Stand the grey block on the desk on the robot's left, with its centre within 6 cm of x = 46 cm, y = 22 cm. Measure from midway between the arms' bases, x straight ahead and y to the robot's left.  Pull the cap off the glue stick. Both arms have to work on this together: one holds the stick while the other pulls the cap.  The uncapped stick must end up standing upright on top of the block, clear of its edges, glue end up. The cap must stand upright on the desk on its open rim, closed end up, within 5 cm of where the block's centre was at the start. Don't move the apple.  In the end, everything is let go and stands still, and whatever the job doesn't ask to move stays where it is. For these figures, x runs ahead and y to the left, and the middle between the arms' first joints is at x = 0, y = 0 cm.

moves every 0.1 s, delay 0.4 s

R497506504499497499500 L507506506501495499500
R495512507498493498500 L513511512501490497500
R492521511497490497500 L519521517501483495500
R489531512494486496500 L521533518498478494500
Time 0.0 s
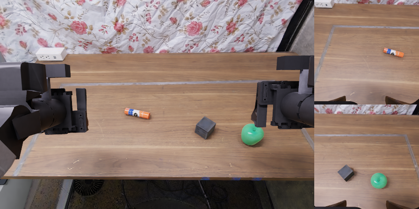C547 R571600335499563577600501501073 L444604335498567574600500504074

R486540512491484495500 L520542518496475493500
R484546510490483495500 L518547517495472493500
R483547509490482495500 L516545517496471493500
R483547508490482495500 L517543518498471494500
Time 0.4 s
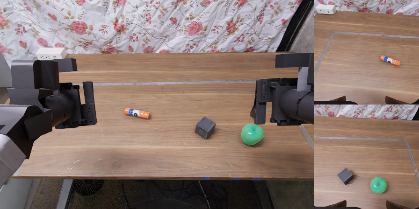C547 R570600338498560580600498504073 L450602341495561579599496509074

R483546508490482495500 L517537520500471494500
R483546507490482495500 L518530523503471494500
R483546506490482495500 L519524526505471494495
R483545506491481496500 L520524525505472494495
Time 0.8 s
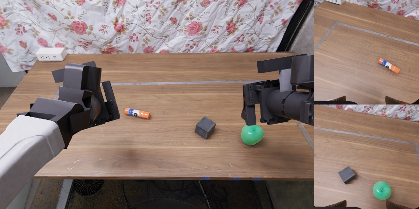C547 R568607344491564576598494518073 L459613347483564575595490530074

R483544507491481496500 L520526524505472494500
R483543507491481496500 L520528524505472494500
R483542508492482495500 L521528525505472493500
R483537511494482496500 L523527526506473493500
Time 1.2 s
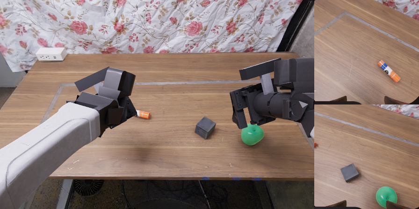C547 R564616349483568571594490532073 L467622354468565569584485552069

R483532512495482496500 L524527526507473493500
R484529513496482496500 L524527526508474493500
R486522509497486497500 L516521519507480495500
R487521507497487498500 L514520517507482496500
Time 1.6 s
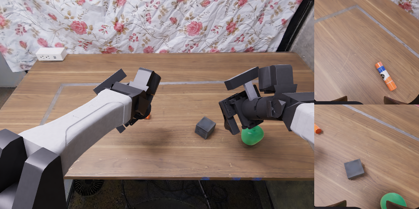C547 R561627352476574562588489547073 L475629361455566560568481571068

R487520507497488498500 L512519514505484497500
R488521507496488498500 L514521516505485497500
R489521504496490499500 L512523511503488497500
R490519502496491499500 L510522509503489498496
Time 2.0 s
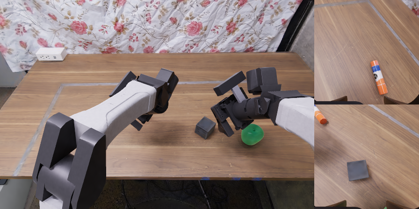C547 R558634356472577556580487558073 L482635368447567552550475583068

R490517501496492499500 L508519507502491499500
R490516501496492500500 L508518507502492499500
R491517500496493500500 L507519505501493500500
R491518499496493500500 L506520504500494500500
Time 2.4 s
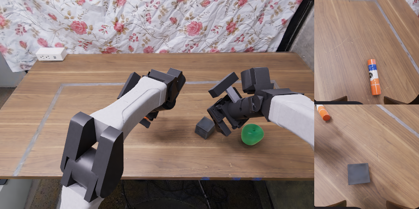C547 R557637358469579553575486565073 L486638372443567547537470588067

R491518499495494499500 L506521504500494501500
R491516499496494500500 L505520503499495501500
R492514498496495500500 L504519502499496501500
R494513497496496500500 L502518500
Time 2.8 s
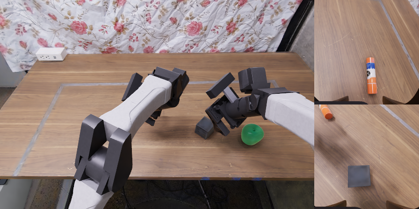C547 R556639360467579552572485568073 L488639374441567545530467590064

R494513497496497500500 L501516499
R494513496496497501500 L500516498498499502500
R494513496496497501500 L500517498498500503500
R495511496496497500500 L500516497497500503500
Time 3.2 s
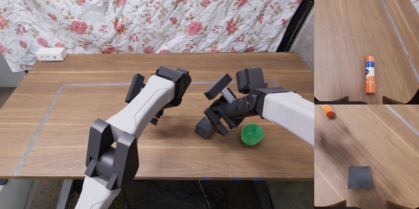C547 R555640361467580551570485570073 L490640376440568543526466590064

R496507497498498500500 L499514497497500503500
R498502499 L498511497498500502500
L499503499
L499497500
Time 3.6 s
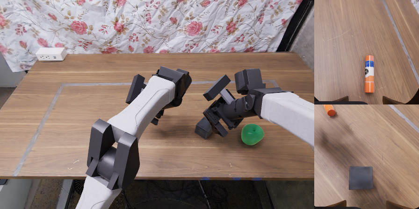C547 R555642360466581548569486571073 L490641376440567543525465590064

L499491500
L500491501
L500491500
L500492500
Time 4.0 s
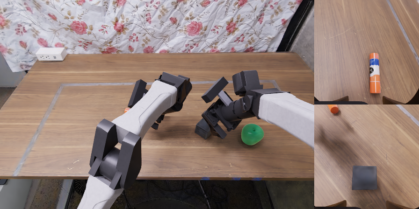C547 R554643360465581546568488573073 L490646375438567540526469591064

L500492501
L501490501
L501490501
L501492501
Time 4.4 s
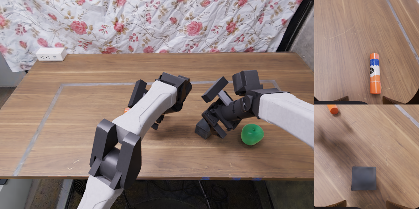C547 R554643360465581547568487573073 L489647375438567540526469591064

L501496501
hold
hold
hold
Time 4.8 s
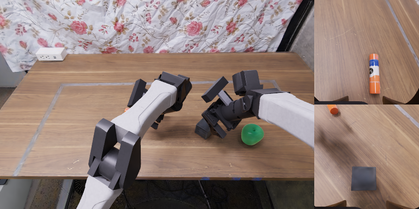C547 R554643360465581547568487573073 L489646375438567541526468591064

hold
hold
hold
hold
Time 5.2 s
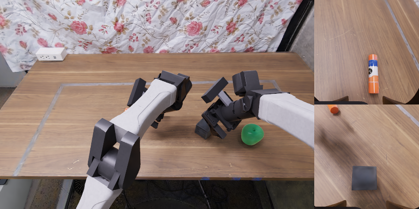C547 R554643360465581547568487573073 L490644375438567541526467591064

L500503500
L500503500
L500503499
L500503499
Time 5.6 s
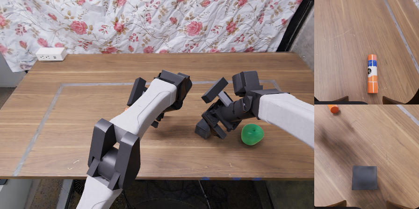C547 R554644360465581547568488573073 L490644375439567542525467591064

L500504499
L499504499
R494504505500500503500 L491510507
R489510509500499506500 L484517515
R485516512500499509500 L477523518497501501500
R482525511497499511500 L468529518495500503500
R486528504494499508500 L472527510493500503500
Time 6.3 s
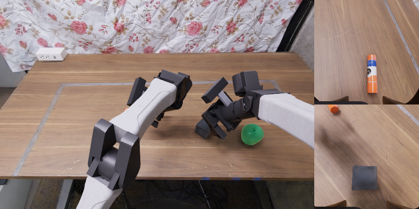C547 R554643360465581547568487573073 L490643376439567543525466590064

R487531501492499508500 L477531507492501503500
R487527503494499508500 L482534507492502503500
R487526504495499508500 L483536507493502502500
R490524501494500506500 L486533502492501502500
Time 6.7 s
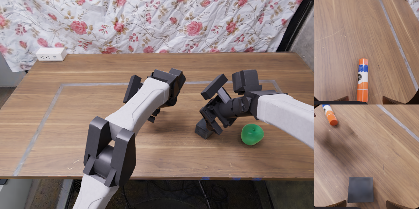C547 R550643365459575551568487573073 L486644383440566546524461589064

R492523500494500505500 L484530501492500502485
R493523500495500504500 L486528502493500502485
R493523501495500504500 L488524504495500501495
R494524499494500504500 L489519505497500500500
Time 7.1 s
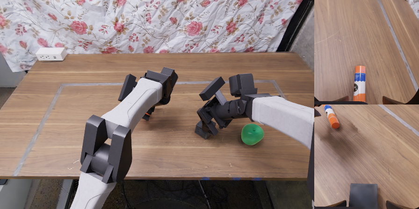C547 R547647367454573550567493573073 L481647387440566546526461589064

R495525498494500503500 L490516507
R495524499494500503500 L489518505497500500500
R495524498494500503500 L489520504496501500500
R495523498494500503500 L490520503496500500500
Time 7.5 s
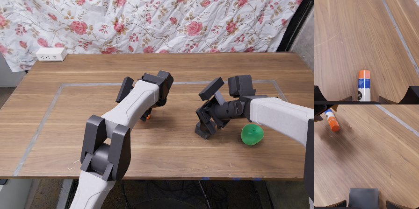C547 R546649368451571550568494573073 L478652388439566543526465590049

R496521498494500502500 L491521500495500501500
R497519497495500502500 L493521498495500501500
R498518498495500502500 L495518498495500501500
R498518497495500501500 L495516498496500500500
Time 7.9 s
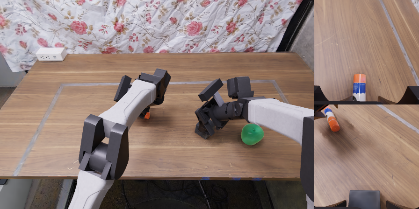C547 R545651369450571550568496574073 L477652391440566545526463589048

R498518497495500501500 L495515499496500500500
R498515498496500501500 L495514499497500500500
R499507499 L496511499
L498506499
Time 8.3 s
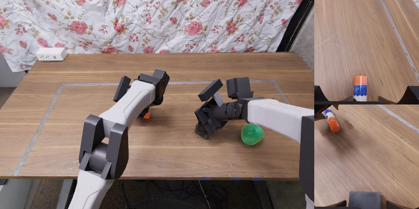C547 R544652369449570549568497574073 L476653391439566544526465590048

L500503499
L501503499
L500502498
L500502498
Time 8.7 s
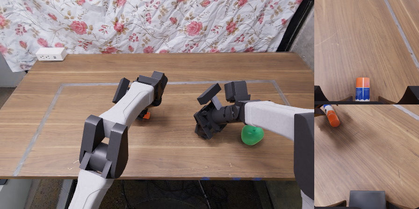C547 R544656368448572546568501574073 L475656391439567542526467591048

L500502498
L500502498
L500502498
L500502499
L500502499
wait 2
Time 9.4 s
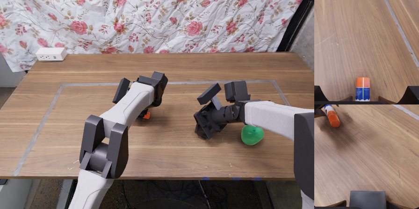C547 R544656368448572546568501574073 L475657391439567543527467590048

L500501499
R500499501500500500460 L500501499499500499460
R500499501500500500460 L500501499499500499460
R500499501500500500460 L500499500500500500468
R500499501500500500460 L499498501501500501478
R500499501500500500460 L499498501501500501478
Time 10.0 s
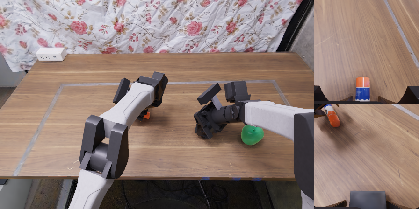C547 R544656368448572546568501574066 L475657391439567542527467591040

R500499501500500500460 L499498501501500501478
R496492501 L497491499500499498490
R493484499 L495485497500499495490
R484478499 L492477495500498490490
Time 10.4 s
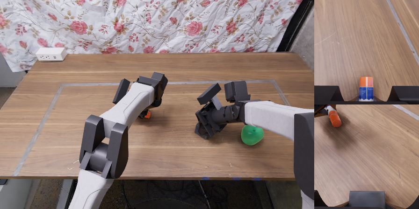C547 R544656368448572546568502574053 L475657390440568542527468591023

R474473499 L489471493499498486490
R464473499503501499490 L487466494501497482490
R460473499504502499490 L488462495502497479490
R460477498504503499490 L489459496503498477490
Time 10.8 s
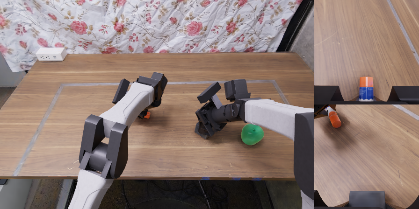C547 R543655367448573545568503574053 L474657389440569541526469591023

R461478499504504500490 L491457498505498475490
R461480501505504500490 L491455498506498475490
R461481502505504500490 L492455498505498476490
R460484501504504500490 L492455498505499476490
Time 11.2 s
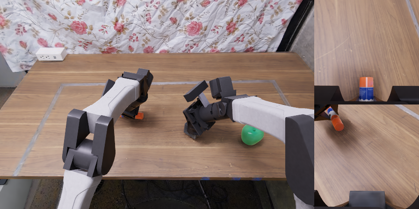C547 R531653366447574542566504575053 L467656385449580533517472595023

R460489500503505499490 L492457496505499476490
R460495500502505499490 L492458494504499476490
R461500499500505499490 L492457495505499476490
R462502498500505499490 L491457494505499476490
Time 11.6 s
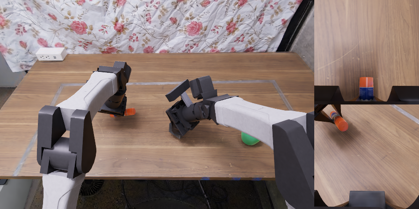C547 R517649364447572544566503575053 L461651383468590529504470595023

R462501498500505498490 L491458493505500476490
R462500497500504498490 L490460492505500477490
R461500497501504499490 L489462492505500477490
R462500497501504499490 L489463491505500477490
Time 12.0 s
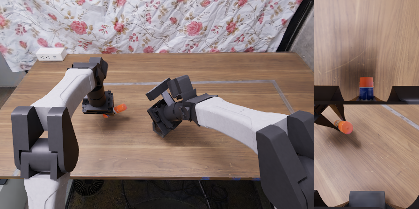C547 R502647364447571545566502575053 L454647381488596526491473596023

R462501497500504498490 L488463491506500477490
R461501497500504498490 L488463491506500478490
R461500498501504499490 L488462491506500478490
R461502497501504499490 L488463493506500478490
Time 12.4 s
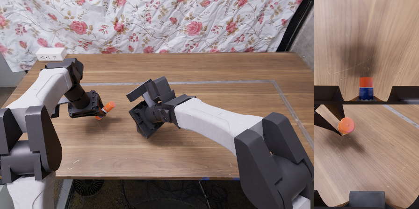C547 R487647362446571545566502575053 L447644377510597523480479596023

R464503497501504499490 L488465495507500480490
R476503499501504499490 L493470501508501486490
R482508499501504499490 L495475505508501489490
R486510501501504499490 L496480504507501490490
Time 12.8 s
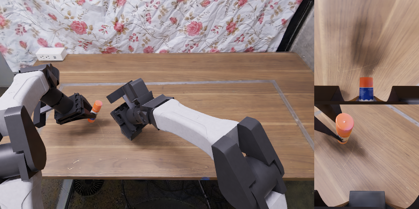C547 R473647361447572545566502575053 L440641373531592521471488595023

R486511501501503498490 L496484504506501491490
R487511498500502498490 L494486503505501493490
R490511498 L495487505505501496490
R493509499 L498487507505501499490
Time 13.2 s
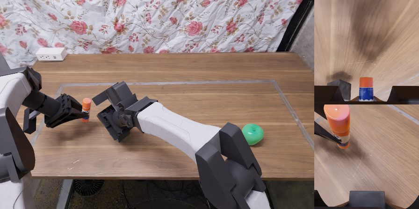C547 R464648360447571546567502574053 L436636370546586524467492594023

R496509500 L500487507505501501490
R496509500 L500488507505501501490
R495509500 L500489506505501501490
R494509499 L500489506504501501490
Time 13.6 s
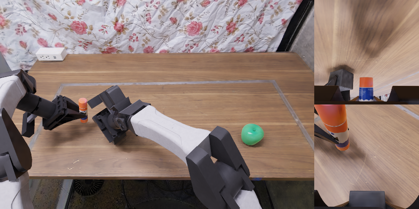C547 R460652360448572546568502574052 L435635369552582524465495594023

R495507499 L500490505504501501490
R497504500 L500493504503501501490
R498501501 L501498501
R498500501 L501498501
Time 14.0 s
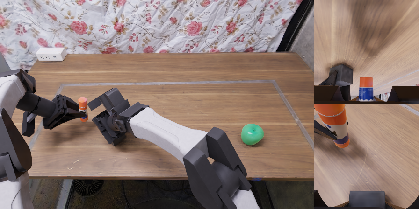C547 R459654360448572546568502573052 L435634370553581525465493594023

R498500501
R498500501
hold
hold
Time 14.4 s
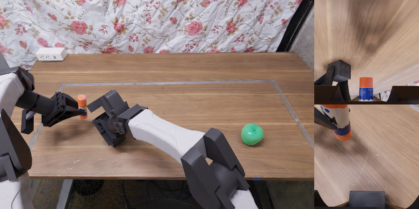C547 R459656359449573545568502573052 L434632371553581527466491594023

R499500500501501500522
R500499500500501500522
R501499499500500500521
R501498499
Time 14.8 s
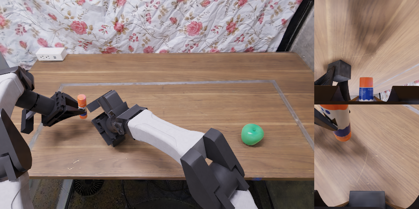C547 R458655360449572547569501573052 L434632371553581527466490594023

R505491495
R509484492501499501500
R513472488502498503500 L507500496500500498490
R517457485503497504500 L515501492499499496490
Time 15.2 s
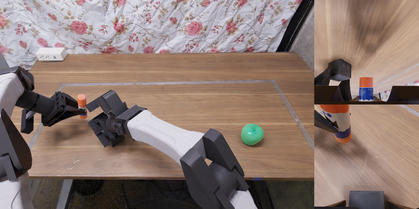C547 R458655360449572548569501572075 L434632371553581527466490594023

R516439488507496509500 L525502485498499493490
R515431491510495512500 L533496480498498490490
R517435488510493513500 L537488481500498489490
R519446487509492511500 L537484481500497489490
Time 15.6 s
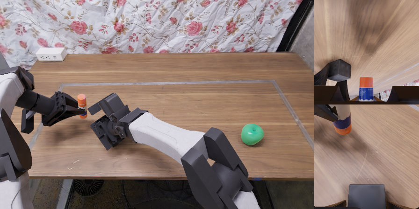C547 R460656357450573547569501572074 L434633371553580528466490593023

R518466490505493506500 L527485486499497492490
R518472491504494505500 L523488486498497492490
R517474491504494506500 L520490488499497493490
R517471490504494506500 L520491486499498493490
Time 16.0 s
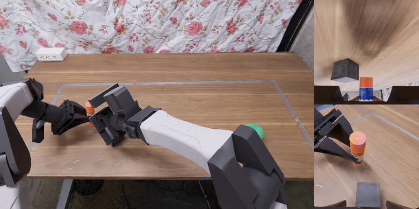C547 R462638355440559553567501574074 L443637366559576527465494594023

R515469492505494506500 L519491488499498494490
R513470493505495505500 L517490489499498494490
R513476493504495504500 L514490490499498495490
R513480493503496503500 L513491490499498496490
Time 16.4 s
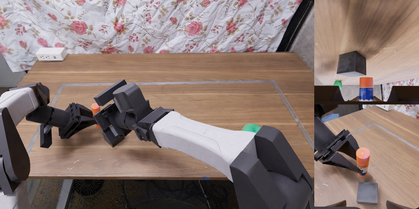C547 R465632353434553553564501577074 L449636363563572527463497593023

R513482494503496503500 L512491491500499496490
R513481494503496503500 L512491491499499496490
R513480494503496504500 L512491491500499497490
R512480494503497503500 L510492491500499497490
